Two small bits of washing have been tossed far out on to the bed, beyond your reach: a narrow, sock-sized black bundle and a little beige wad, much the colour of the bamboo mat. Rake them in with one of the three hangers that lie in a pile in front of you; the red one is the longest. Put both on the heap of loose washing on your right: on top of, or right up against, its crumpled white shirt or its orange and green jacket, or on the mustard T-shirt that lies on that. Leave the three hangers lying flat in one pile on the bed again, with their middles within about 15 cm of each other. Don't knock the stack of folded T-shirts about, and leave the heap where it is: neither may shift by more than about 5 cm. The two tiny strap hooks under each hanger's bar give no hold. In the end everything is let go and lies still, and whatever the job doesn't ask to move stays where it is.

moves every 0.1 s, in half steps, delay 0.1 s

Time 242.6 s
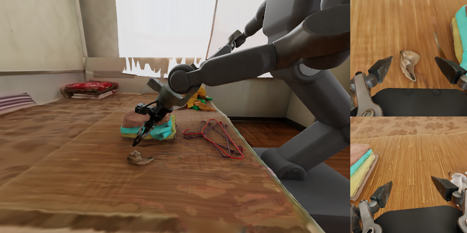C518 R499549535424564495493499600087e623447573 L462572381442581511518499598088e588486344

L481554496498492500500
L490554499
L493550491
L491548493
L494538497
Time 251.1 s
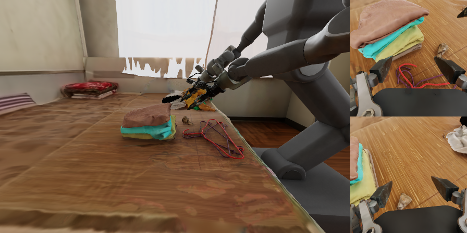C518 R514557500442575531548500588087e608477550 L520552439435566539552501585086e602482329

R520516431495522495500 L493488380504490503500
R513512458498514496500 L487490375500488504500e555446441
R507508473498508498500 L485492377500486502500e552448449
R503504492 L483494375502486502500
L479494376500486502500
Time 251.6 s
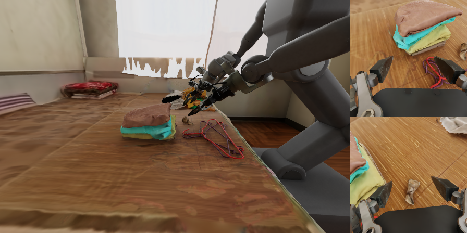C518 R518560488450578537560501580087e604488536 L517549407429563533542500591086e614466312

L479500380498486500500
L482498389500488502500
L485500409500492502500
L489502427498494500500e521474487
L492500453500494500500e517488494
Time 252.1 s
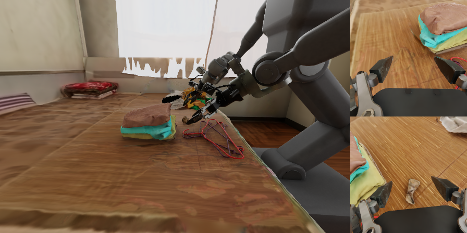C518 R518560488450578537561501580087e604488535 L512548380425561526533501594086e619453304

Re505508493 L496502468
Re505508493 L500502486
R502502498 L501502494
hold
hold
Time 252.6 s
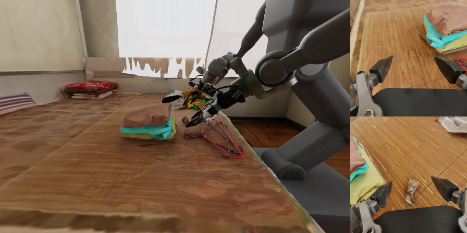C518 R518560488450578537561501579087e605489534 L511548375425561524531501595086e621451303

R500510498500504498500
R500522498500506498500
R500550500498514496500
R500572502495518495500
R498576502495518493500
R499568506497514494500
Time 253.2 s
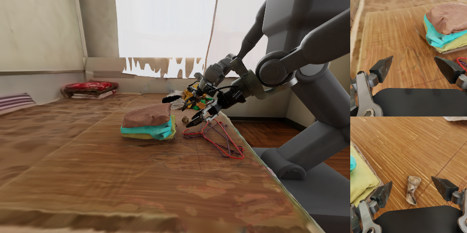C518 R518571488457581540568500573087e604492529 L511548375425561524531500595086e621451303

R495556507500508498500e510520467
R497552508e513518472
R499552508
R495550513
R497536510
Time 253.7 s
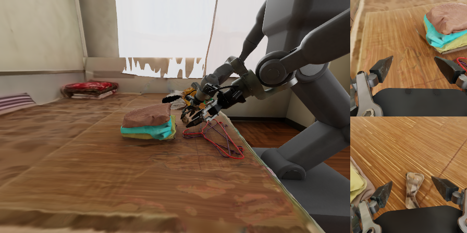C518 R516585489460582541572500570087e605495522 L511548375425561524531500595086e621451303

R499526506
R500514502500502500460
R502504500500502498460
R502500500500500500460
R498500500500500500460
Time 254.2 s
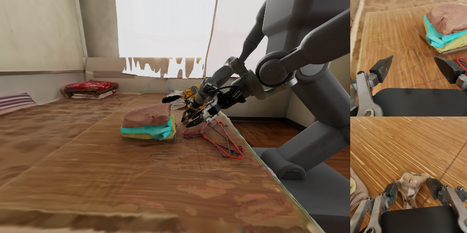C518 R516589490461582542572499569054e605496520 L511548375425561524531500595086e621451303

R498500500498500500460
R498500500498500500460
R500500500500500500461
R500500500500500500461
hold
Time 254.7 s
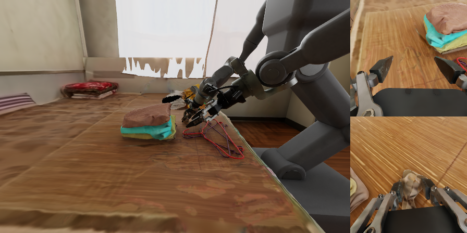C518 R516589490461582542572500569039e605496520 L511548375425561524531500595086e621451303

hold
hold
hold
hold
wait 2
R500486502
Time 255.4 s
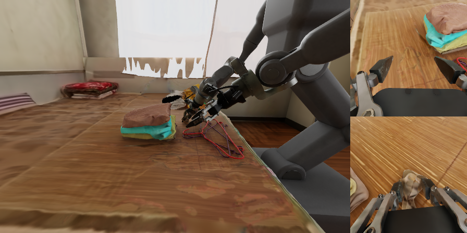C518 R516589490461582542572500569039e605496521 L511548375425561524531500595086e621451303

R499474506
R494442521500496502490
R490416533500494502490
R479400559500492502490
R473396578498492504490
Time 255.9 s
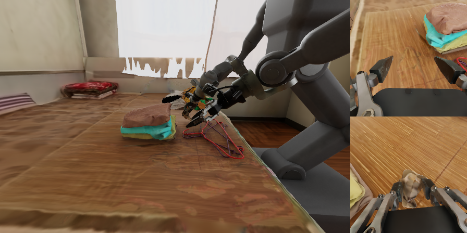C518 R516577495460582540570499572039e606492529 L511548375425561524531500595086e621451303

R469416609500492504490e528456583
R469440623502492504490e534456578
R472466632500494502490
R470478637502494502490
R469480643504496502490
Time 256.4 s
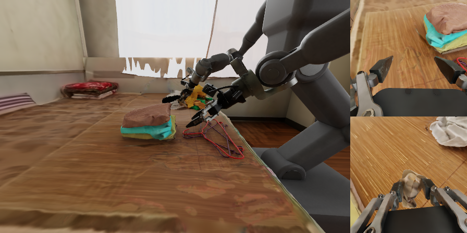C518 R508562522455582536563501577039e612481549 L511548375425561524531500595086e621451303

R471482641502496502490
R469478643502496504490
R470480647504496502490e522462536
R471482645504496502490e518468528
R471482645502496502490
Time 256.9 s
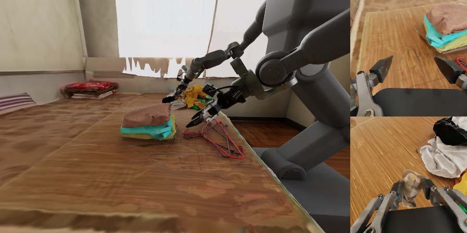C518 R500558555451580534557501582039e617469561 L511548375425561524531500595086e621451303

R473486644502496500490
R469482645504496502490
R474512620
R480542597502500500490
R489572556
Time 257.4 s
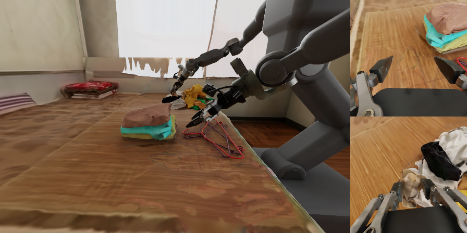C518 R492558587448579532553501585039e616463564 L511548375425561524531500595086e621451303

R491578539
R494570521
R497556512
R497538508
R499528506
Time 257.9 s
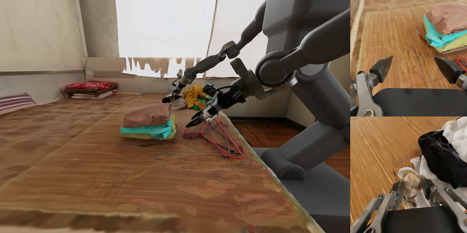C518 R491574593449580532553500585039e609469557 L511548375425561524531500595086e621451303

R498512504500502502531
R498502504502502502531
R500500502502500500528
R500500498500500500511
hold
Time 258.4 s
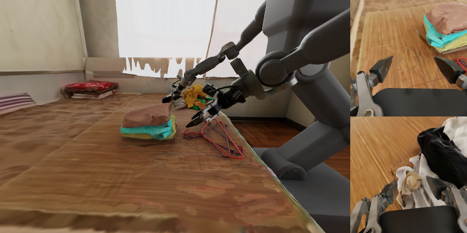C518 R491576594449579533554500584068e607471556 L511548375425561524531500595086e621451303

hold
hold
hold
hold
hold
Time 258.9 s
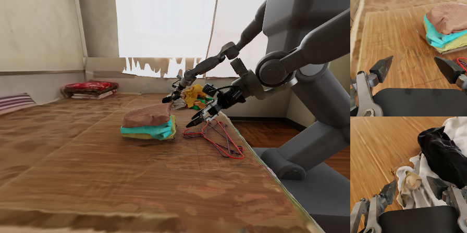C518 R490576594449579532554500584069e608470556 L511548375425561524531500595086e621451303

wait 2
R500488500
R500476500
R500444498
R501418494500498500500
R506400465503490506505
R514398436503482510505
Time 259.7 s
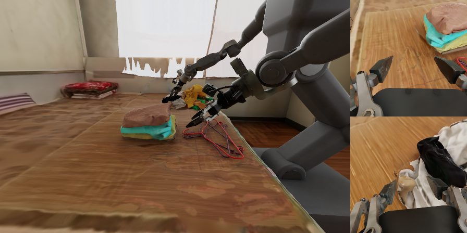C518 R491564592448579533553500585069e613465561 L511548375425561524531500595086e621451303

R526426400503476512509
R532446385506472513507
R538466381505472511509
R539472392505476511507
R532478412505480509507
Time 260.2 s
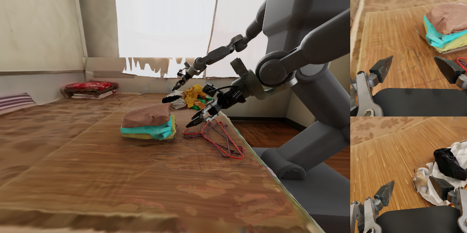C518 R497547568434571524535501594081e627455570 L511548375425561524531500595086e621451303

R527484428505482505505
R517488454502488504500e518496502
R511492472500494502500e514502500
R505496489
R502498496
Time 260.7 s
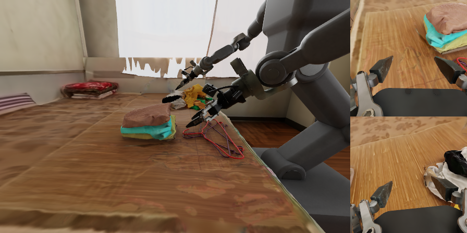C518 R502544555428567518525500597086e632453572 L511548375425561524531500595086e621451303

hold
hold
hold
hold
hold
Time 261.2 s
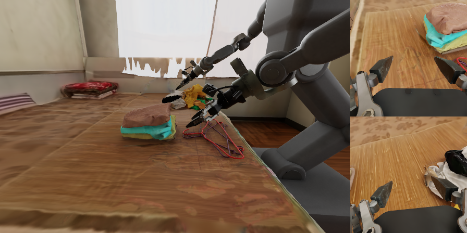C518 R502544555428567518525500597086e632453572 L511548375425561524531500595086e621451303

hold
hold
hold
hold
hold
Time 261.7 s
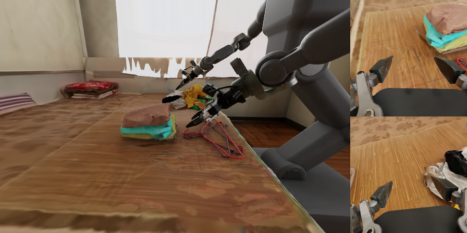C518 R502544555428567518525500597086e632453572 L511548375425561524531500595086e621451303

hold
hold
hold
hold
hold
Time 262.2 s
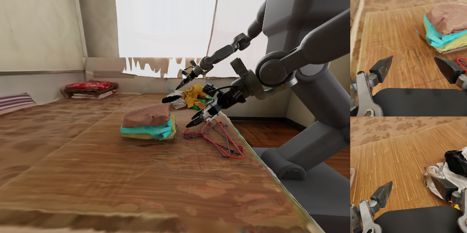C518 R502544555428567518525500597086e632453572 L511548375425561524531500595086e621451303

done
